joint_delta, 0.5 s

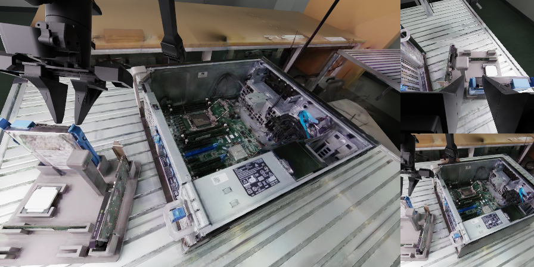R joints -11 108 90 -29 -15 -14, 512 -59 183, 70 12 -71, 16 -99 -1, 26. Camera 678 157 398, -66 2 -75, -13 98 14

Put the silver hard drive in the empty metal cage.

R500501481520500499501
